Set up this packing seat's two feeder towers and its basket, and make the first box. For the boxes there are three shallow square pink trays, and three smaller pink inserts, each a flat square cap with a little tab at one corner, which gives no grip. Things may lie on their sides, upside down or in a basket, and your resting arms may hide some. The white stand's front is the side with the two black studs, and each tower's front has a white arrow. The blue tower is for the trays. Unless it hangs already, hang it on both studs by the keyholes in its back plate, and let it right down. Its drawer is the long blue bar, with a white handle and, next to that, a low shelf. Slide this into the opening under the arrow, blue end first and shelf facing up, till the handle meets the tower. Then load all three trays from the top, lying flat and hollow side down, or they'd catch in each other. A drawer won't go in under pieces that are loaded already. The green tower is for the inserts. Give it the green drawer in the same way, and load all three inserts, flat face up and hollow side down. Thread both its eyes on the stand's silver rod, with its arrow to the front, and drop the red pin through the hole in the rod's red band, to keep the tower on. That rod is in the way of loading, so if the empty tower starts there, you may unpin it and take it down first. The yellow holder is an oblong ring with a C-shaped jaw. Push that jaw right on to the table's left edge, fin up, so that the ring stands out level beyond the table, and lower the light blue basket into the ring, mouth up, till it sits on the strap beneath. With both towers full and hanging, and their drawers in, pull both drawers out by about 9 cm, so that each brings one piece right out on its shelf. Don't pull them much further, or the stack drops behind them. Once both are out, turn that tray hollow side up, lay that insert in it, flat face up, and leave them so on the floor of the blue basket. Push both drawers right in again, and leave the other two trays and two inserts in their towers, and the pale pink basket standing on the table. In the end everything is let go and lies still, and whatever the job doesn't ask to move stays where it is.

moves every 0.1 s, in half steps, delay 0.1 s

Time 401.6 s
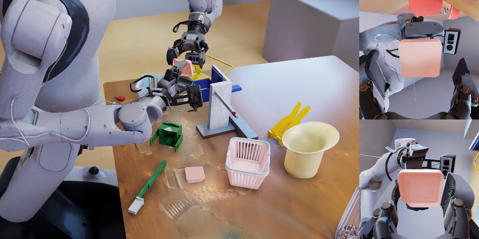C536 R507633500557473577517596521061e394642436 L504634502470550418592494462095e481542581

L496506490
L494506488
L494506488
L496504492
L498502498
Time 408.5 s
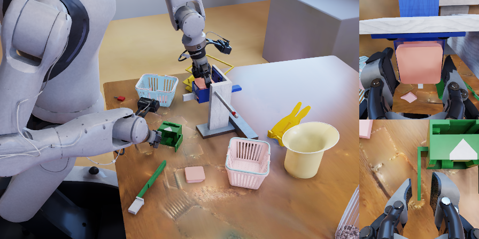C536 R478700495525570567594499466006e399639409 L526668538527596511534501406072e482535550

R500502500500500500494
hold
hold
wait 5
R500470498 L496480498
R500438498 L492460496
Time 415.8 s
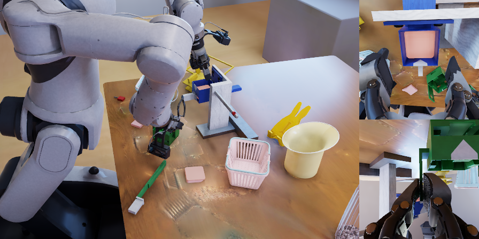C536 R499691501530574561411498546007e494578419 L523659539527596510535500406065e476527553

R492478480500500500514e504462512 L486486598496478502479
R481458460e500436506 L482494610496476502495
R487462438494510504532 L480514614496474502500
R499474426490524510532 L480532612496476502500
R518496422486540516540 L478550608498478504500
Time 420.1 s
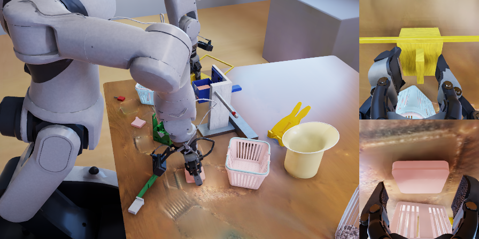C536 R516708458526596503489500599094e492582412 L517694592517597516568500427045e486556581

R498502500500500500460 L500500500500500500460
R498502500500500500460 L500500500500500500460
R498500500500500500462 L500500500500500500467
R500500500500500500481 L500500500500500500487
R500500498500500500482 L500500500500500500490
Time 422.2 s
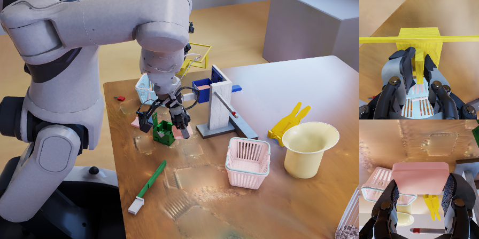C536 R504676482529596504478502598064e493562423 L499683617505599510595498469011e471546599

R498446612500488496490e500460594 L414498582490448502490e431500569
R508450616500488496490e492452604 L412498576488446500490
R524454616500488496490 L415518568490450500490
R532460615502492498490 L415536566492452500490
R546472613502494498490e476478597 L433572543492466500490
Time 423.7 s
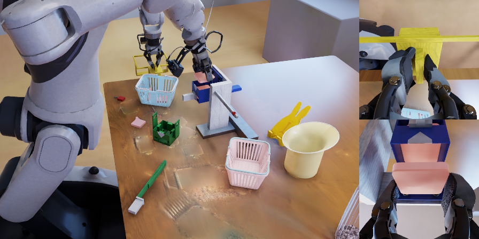C536 R525663538527596510465500594064e486561469 L471706639501600500597499525011e454567620

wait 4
R498512498502500502490 L502498492
R498524498 L504498486
R498524498 L502498482
R500520500 L502498482500498502490
R500514502e508522494 L504498482
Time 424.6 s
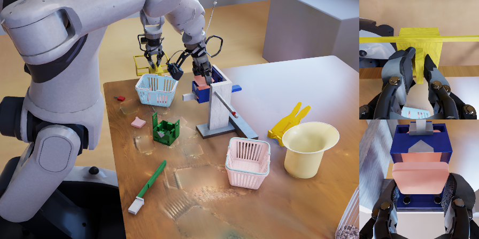C536 R526667538526596510465500594064e487564468 L472705637501600501597499526011e454566619

R500512502e508522492 L504498484
R496508502 L504500484
L504500484
L504500484
L506500484
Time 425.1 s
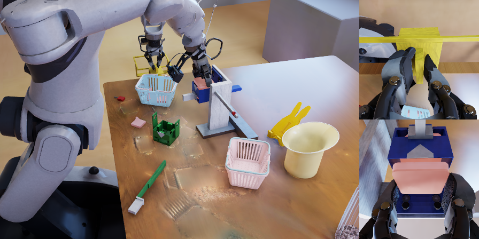C536 R525669538526596511465499594064e487566468 L472705634500600501597500526011e455565619

R500500500500502500514 L504500490
R500500500500502500513 L502500494e492500504
R500500500500500500511 Le492500504
hold
L500500496
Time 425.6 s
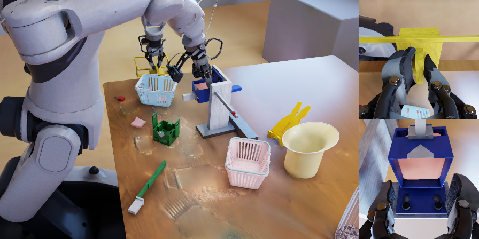C536 R525669538526596510466499594075e487567468 L473705633501600501597499526011e454565619

L500500496
L500500496
L500502498
hold
hold
hold
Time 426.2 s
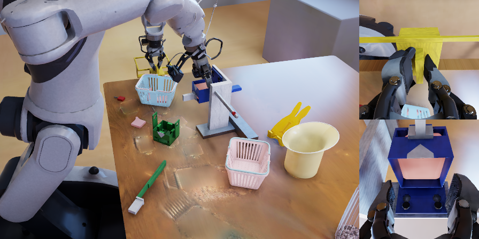C536 R525669538526596510465499594075e488565465 L473705633500600500597499526011e454565619

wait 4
R492470496 L500500496
R486440492502502502500 L500500492
R471446465514520512494 L502500490
R459470435524536522494 L504500488
R448492413527544529489 L504500488
R446500413529544529492e523504362 L504500488
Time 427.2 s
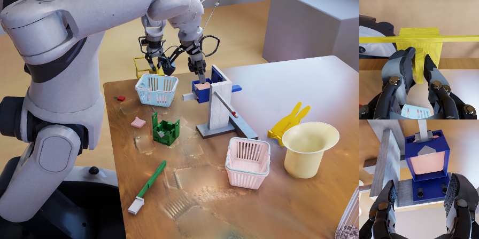C536 R517660528517597519486484598068e492561448 L473705631500600501597500526011e455565619

R446502413531544529488e507498366 L504500492
R452500409527544527492 L504500494
R452500409527546527489 L500500498
R448502413529546529492
R446504411529546529490
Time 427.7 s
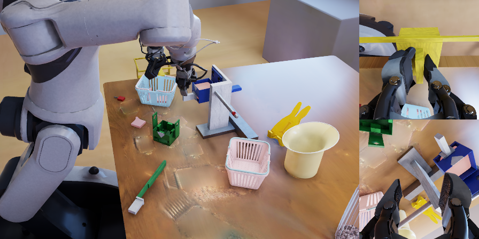C536 R502660506504591542535459584050e489566411 L473705630500600501597499526011e455565619

R450504411529546529494
R452504411529546529500
R454504411529546529500
R458504413529546529500
R466502413529548529500
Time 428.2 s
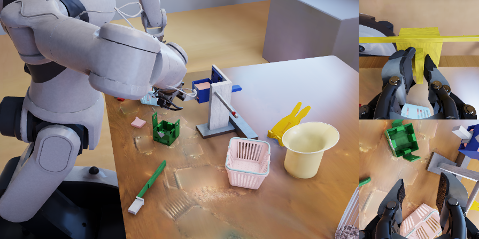C536 R492660488503579561569454556046e471573383 L473705630500600500597499526011e455565619

R476502412529548529500
R480504414529548529500 Le490500506
R488504414529548529500 Le490500506
R492504414529548529500
R502504412529548529500
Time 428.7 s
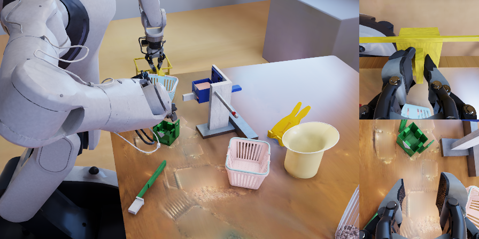C536 R488660466514561578595469508046e437580366 L473705630501600500597499526011e454565620

R508506410527548529500
R514506410527548529500
R514506412527548529500
R512508412527548527500
R512508412527548527500e450486505
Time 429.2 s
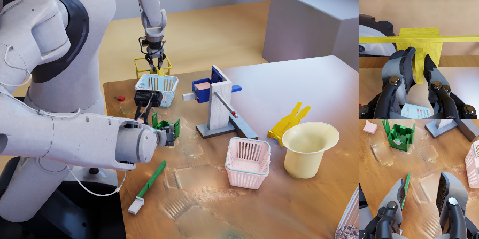C536 R491659448531547582595494468046e416583364 L473705630500600500597499526011e454565620

R510508412527548529500e464480505
R506512412527544529500
R506510412527544529500
R508508412527544529500
R507508426522538524500
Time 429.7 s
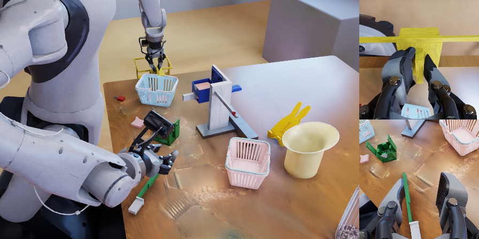C536 R494659427553537577572528437046e407580365 L473705630500600500597499526011e454565620

R503510438516532520500
R499506466508516512500
R496504488502504504500e504492498
R500502498
R498504500
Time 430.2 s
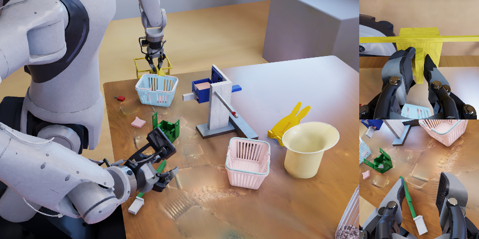C536 R495660420560536572560539430046e405579366 L473705630500600500597499526011e454565620

hold
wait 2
L504500484
L507500470
L513498462
L513498466
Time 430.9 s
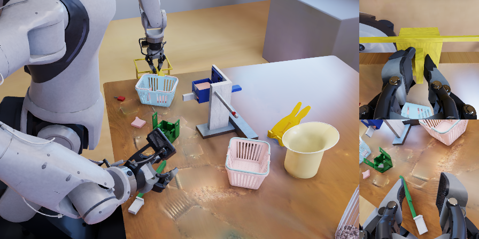C536 R495661419560536572560539430046e405579366 L474705626500600501597500526011e455565619

L510500476
L508500480
L508500480
L508500478
L508500484
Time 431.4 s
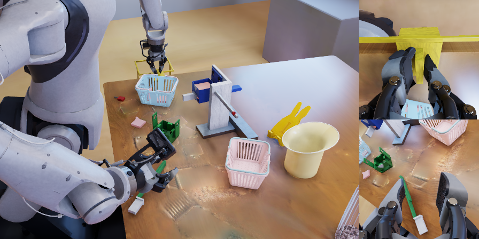C536 R495661419560536572560539430046e405579366 L475705621500600501597500526011e456565618

L508500484
L508500482
L506500486
L506500486
L506500484
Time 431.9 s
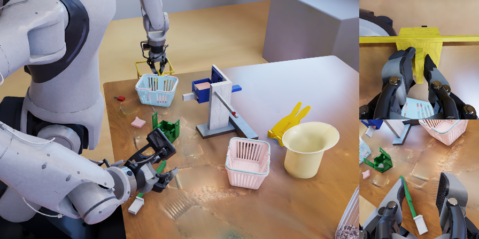C536 R495661419560536572560539430046e405579366 L476705619500600501597500526011e457565618

L506500486
L504500490
L504500490
L504500490
L506500490
L506500490
L504500492
L506500492
L506500490
L506500490
L506500492
L506500492
L506500490
L506500490
L506500492
L506500492
L504500494498500498518
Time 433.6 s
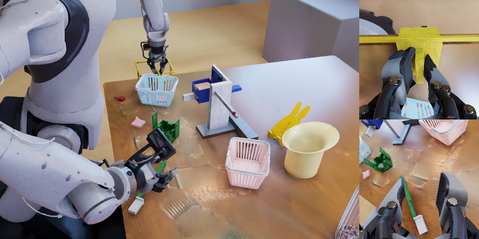C536 R495661419560536572560539430046e405579366 L476705618500600502597500526012e456563618

L502500498500500500518
L500470500500500500515
L496440506
L502416496
L506408488
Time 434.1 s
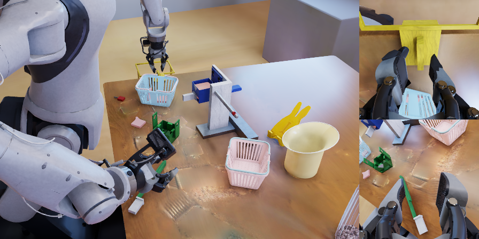C536 R495661419560536572560539430046e405579366 L476693616500600501597500526027e453554617

L509408462500500498506
L511410444502500498506
L511412430500500500508
L511412430500500500505
L511414432502500500508
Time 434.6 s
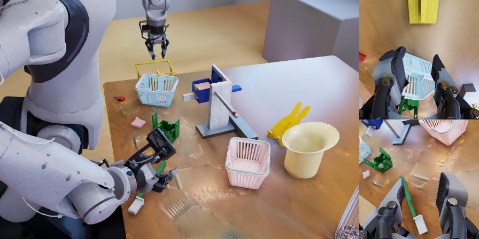C536 R495661419560536572560539430046e405579366 L478673602500600501596500526035e448537612

L509414432502502500506
L509428444500502498506
L509442456
L506470478
L504490494
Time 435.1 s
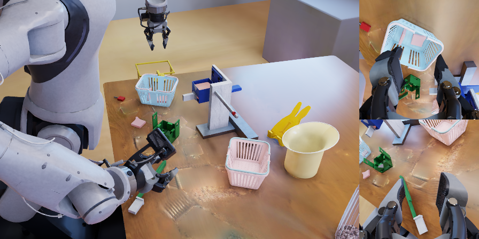C536 R495661419560536572560539430046e405579366 L480658589500600501597499526042e445525605

Le494504506
hold
hold
hold
hold
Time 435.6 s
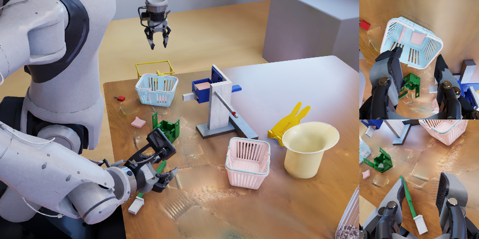C536 R495661419560536572560539430046e405579366 L480658589500600501597500526042e442526607

L500500504e498500502
L502498510500494498500e488504508
L504496516500488496500e472508519
L504494520498484494500e459514529
L504496520494480492500e447522537
L504500518492476492500e439534543
L504504510490474492500e435548547
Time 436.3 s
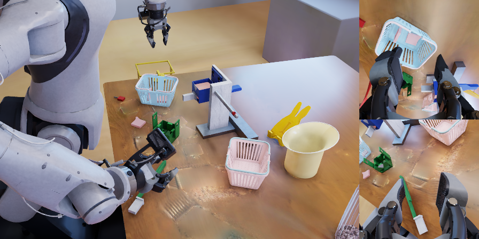C536 R495661419560536572560539430046e405579366 L480657594505600498592496539042e433531613

L504510494484474492500e433562549
L504516476480476494500e437576549
L505522458478480496500e447592545
L511526434474486499500e461604541
L516526410472494501500e479616534
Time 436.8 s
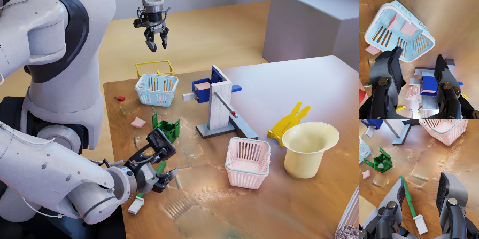C536 R495661419560536572560539430046e405579366 L480662586509598484584501555042e421550624

L520524390470502501500e501620526
L523516372472510501500e522620516
L521508362476518502500e546616503
L521496352478528502500e570606493
L515490352484536500500e588592480
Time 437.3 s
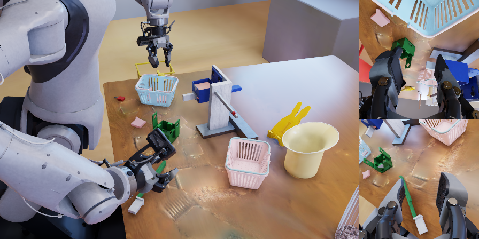C536 R495661419560536572560539430046e405579366 L484665555503592462589515543042e428577627

L511482360490542498500e603572470
L501478374498548496500e611550460
L498478392506550492500e617528452
L494480410512550490500e615508444
L493482430518548488500e611490440
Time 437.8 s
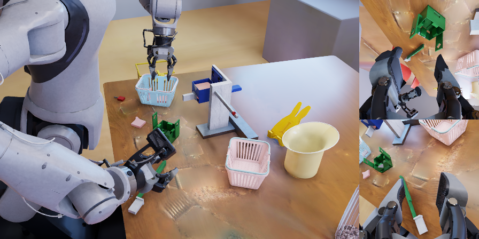C536 R495661419560536572560539430046e405579366 L484661525491593464599511504042e453589617

L495484450522546486500e603476436
L499488468526544485500e591466436
L504490482528538485500e579460436
L508492492526532483500e563456443
L510494500524528486500e549458451
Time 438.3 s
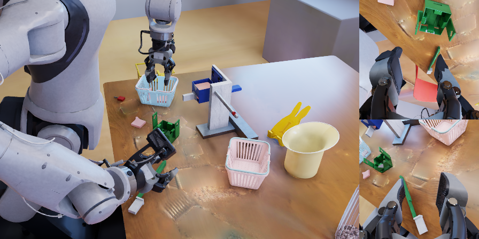C536 R495661419560536572560539430046e405579366 L484658517495599488595502469042e473583603

L510496506520522488500e537464459
L510496506516514490500e523472470
L506498506510508494500e514482482
Le506492492
hold
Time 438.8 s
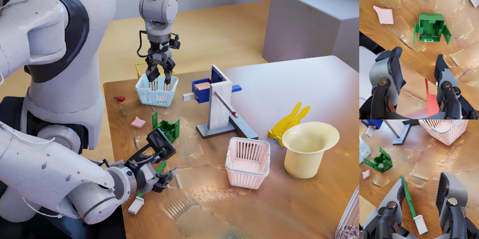C536 R495661419560536572560539430046e405579366 L486657518501600500591499458042e481577595

hold
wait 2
L499516474
L501534450
L497526462e525494455
L497528464e525488453
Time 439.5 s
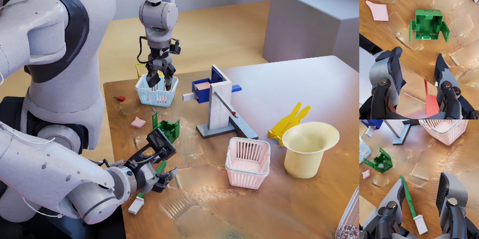C536 R495661419560536572560539430046e405579366 L485662511501600499591499458042e485579587

L505534454
L501540444
L499540442
L499542440e517518430
L497542440e515518432
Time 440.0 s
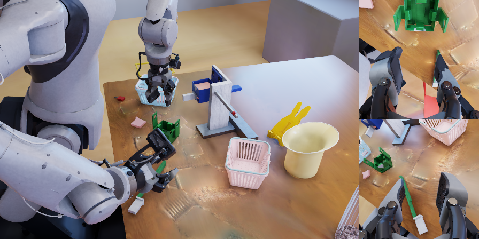C536 R495661419560536572560539430046e405579366 L486670498501600500591499458042e489582574

L499540442
L499542440
L499542442
L499542442
L499542440
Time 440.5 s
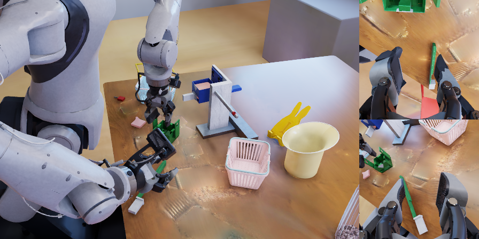C536 R495661419560536572560539430046e405579366 L486680483501600500591499458042e490588558

L497540440
L497540444
L499536448
L499532458
L499526466
